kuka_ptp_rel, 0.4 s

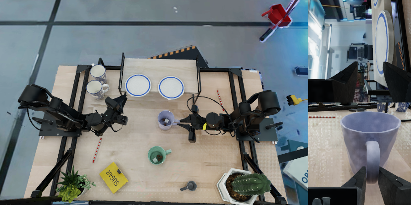R joints 1 101 10 71 9 3, 20 -109 65, 14 93 -34, 99 -14 1, 12. L joints -12 84 16 69 -69 90, 100 165 186, 83 -55 0, 0 1 -100, 29. Camera -289 16 1026, 40 1 -92, 2 -100 0

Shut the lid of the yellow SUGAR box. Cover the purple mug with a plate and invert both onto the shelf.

R: GRIP(0.0)
L: PTP_REL {A1 6.82, A2 13.66, A3 0.84, A4 13.65, A5 6.51, A6 0.55}
L: GRIP(30.0)
